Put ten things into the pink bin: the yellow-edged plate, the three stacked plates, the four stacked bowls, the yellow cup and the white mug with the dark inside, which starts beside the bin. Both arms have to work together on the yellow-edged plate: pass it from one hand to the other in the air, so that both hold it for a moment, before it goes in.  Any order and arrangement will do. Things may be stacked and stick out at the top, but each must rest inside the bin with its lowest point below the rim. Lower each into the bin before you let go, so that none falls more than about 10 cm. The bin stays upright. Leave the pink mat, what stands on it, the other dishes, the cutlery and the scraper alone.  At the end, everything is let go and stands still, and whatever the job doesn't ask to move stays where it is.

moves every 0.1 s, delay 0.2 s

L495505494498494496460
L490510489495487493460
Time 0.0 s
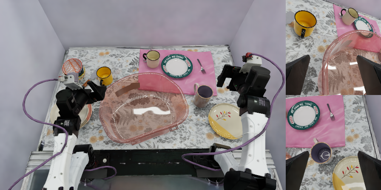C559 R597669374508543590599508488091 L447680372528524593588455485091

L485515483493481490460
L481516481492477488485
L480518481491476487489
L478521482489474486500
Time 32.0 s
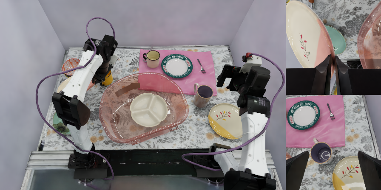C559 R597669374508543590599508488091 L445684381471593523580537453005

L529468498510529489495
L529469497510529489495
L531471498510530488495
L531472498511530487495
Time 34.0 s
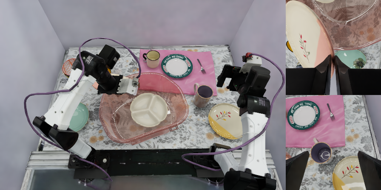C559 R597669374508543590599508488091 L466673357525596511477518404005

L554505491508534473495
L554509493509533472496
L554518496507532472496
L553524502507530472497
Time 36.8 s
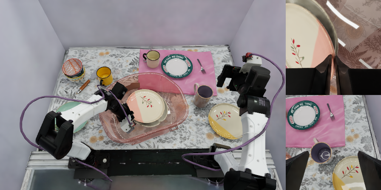C559 R597669374508543590599508488091 L484723351554583488425541449005

L519497494494499490495
L519497494494499490495
L518497494494499490495
L517497494494500490495
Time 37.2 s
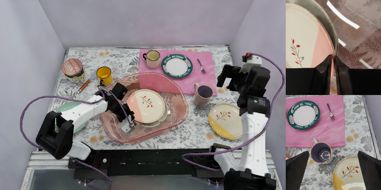C559 R597669374508543590599508488091 L485723351554583488425541449005

L515496494495500491495
L512495495496501492495
L509495495497502494495
L507496495498502495495
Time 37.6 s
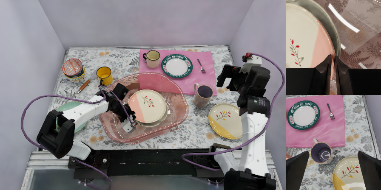C559 R597669374508543590599508488091 L487724350557581487428542445006

L505496496499503496495
L504496497500502497495
L502497498
L501498499
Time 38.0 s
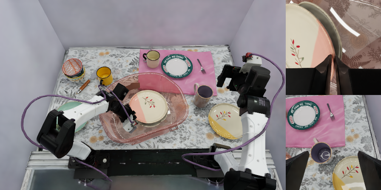C559 R597669374508543590599508488091 L488723349560578484429543444005

hold
hold
hold
hold
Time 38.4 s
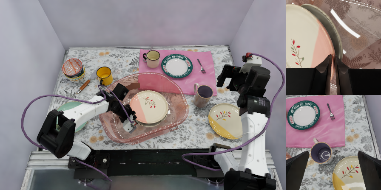C559 R597669374508543590599508488091 L489723349561578484429544444005

hold
L500498501
L500498501
L500498501
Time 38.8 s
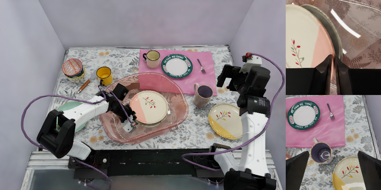C559 R597669374508543590599508488091 L489723349561578484429544445005

L500498501
L500498501
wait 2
L500503501
L501506500
L501509499
L501511498
L501513497
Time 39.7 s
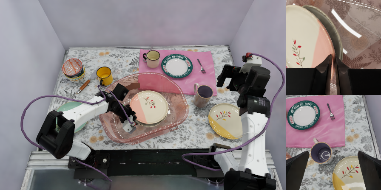C559 R597669374508543590599508488091 L489723348561577484429545446005

L500512497
L499511498498499502495
L498508499498498502495
L498508498497498502495
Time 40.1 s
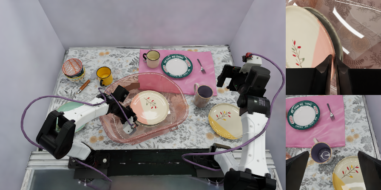C559 R597669374508543590599508488091 L490725348562577485429547448005

L498508498497498502495
L498508498497498503495
L497507498497498503495
L497507499497498503495
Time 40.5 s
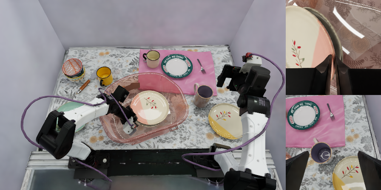C559 R597669374508543590599508488091 L490725348562577485429547448005

L497506499497498502495
L497505500498498502495
L497504500
L497503501
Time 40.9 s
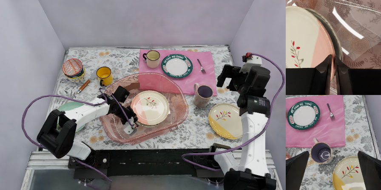C559 R597669374508543590599508488091 L490726348562577484429547447005

L497503501
L496502501
L496502501
L496502501
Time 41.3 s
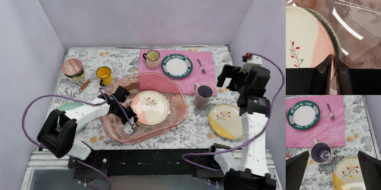C559 R597669374508543590599508488091 L491726348563576484429546446006

L497502501
L497502500
L497502500
L497502500
L497502500
L497502500
L497502500
L497502500
L498501500
L498501500
L501499502500500501516
L504497504500500501516
L505496504500501501520
L508492506502502498507
L509491506503503497500
L510490507504503496500
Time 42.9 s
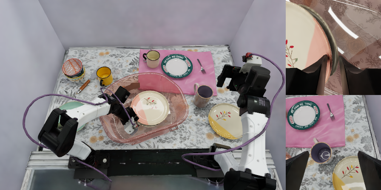C559 R597669374508543590599508488091 L489728347559579483429541442026

L510490507504504496500
L510490507504504496500
L505478503504503496500
L500466498505503495500
L493450495502497494500
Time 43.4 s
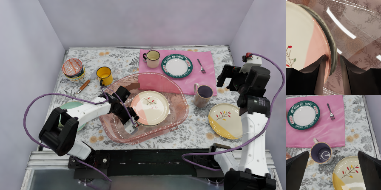C559 R597669374508543590599508488091 L489728347558579482429539442026

L488437494500491492500
L487438496497485490511
L485446496493480490511
L485458494489478489509
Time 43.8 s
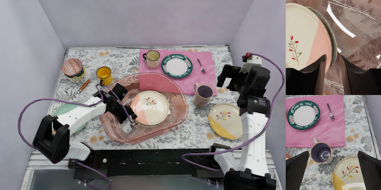C559 R597669374508543590599508488091 L486717345559579485432540439028

L486463494488477487500
L486465496489476485500
L487466497491477484500
L487469496491477484500
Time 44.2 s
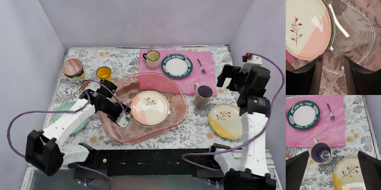C559 R597669374508543590599508488091 L478707344564576493450535421037

L487472495491478484500
L486475494491478484500
L485477493491479484500
L485479493491479484500
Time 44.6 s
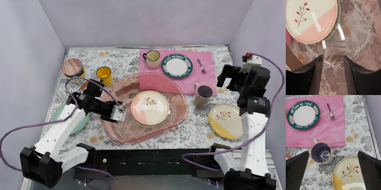C559 R597669374508543590599508488091 L472700344571570505476531408037

L486481492490479484500
L486482492491480484500
L487483493491480484500
L486483493492480484500
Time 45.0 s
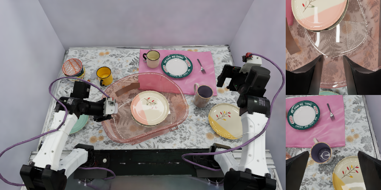C559 R597669374508543590599508488091 L465695343574565518504523403037

L487483494493480484500
L486484494494480484500
L486484494495480485500
L486485495495481485500
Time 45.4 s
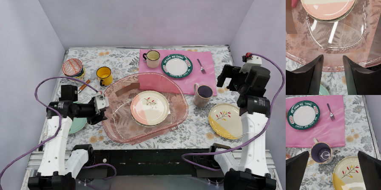C559 R597669374508543590599508488091 L457693342573561530531511405037

L486486495496481485500
L485488496497481486500
L485489497498481487500
L485492499500482488500
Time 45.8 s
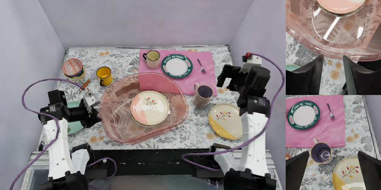C559 R597669374508543590599508488091 L450692340569559543555496416037

L485494500500482488500
L485498501501481489500
L485502501500481489500
L485506501500481489500
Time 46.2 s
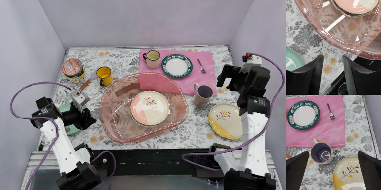C559 R597669374508543590599508488091 L443692339561558554573484434037

L485508502500481490500
L483508503500480490500
L483509503500480491500
L481509503499478491500
